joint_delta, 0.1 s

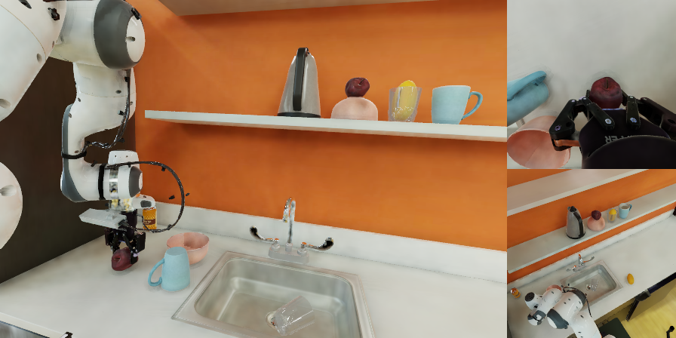R joints 7 34 14 -121 -18 152 35, 513 221 146, -3 0 -100, 4 100 0, 66. Camera -90 -349 576, 95 25 -16, 27 -96 5

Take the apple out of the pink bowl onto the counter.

R514508485502486524519460
